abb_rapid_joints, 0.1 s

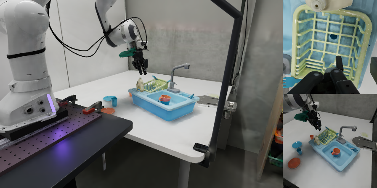R joints -6 33 0 -112 -29 153 36, 655 -91 201, 17 -24 -96, 29 94 -18, 40. Camera -314 -653 454, 81 48 -34, 51 -86 0
MoveAbsJ [-6.4,33.2,0.2,-112.0,-29.2,152.8,36.2], vmax, fine, tool0;
g_MoveTo 39.7;

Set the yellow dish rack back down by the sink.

MoveAbsJ [-11.9,37.5,3.4,-106.3,-24.2,154.5,30.7], vmax, fine, tool0;
